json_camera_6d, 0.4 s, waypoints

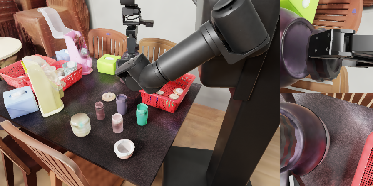R -44 -281 1222, 1 82 57, -18 57 -80, 80. L -52 -195 1194, -6 -25 97, 100 -3 5, 36. Camera 700, 0 -82 -57
{"right": {"position": [-0.044, -0.281, 1.222], "rotation": [0.983, 0.097, -0.153, -0.181, 0.565, -0.805], "gripper": 0.080}, "left": {"position": [-0.052, -0.195, 1.194], "rotation": [-0.014, -0.968, -0.250, 0.998, -0.027, 0.050], "gripper": 0.036}}

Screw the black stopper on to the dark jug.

{"right": {"position": [-0.053, -0.284, 1.225], "rotation": [0.989, 0.077, -0.124, -0.146, 0.569, -0.809], "gripper": 0.067}, "left": {"position": [-0.052, -0.195, 1.193], "rotation": [-0.013, -0.968, -0.252, 0.998, -0.027, 0.050], "gripper": 0.019}}
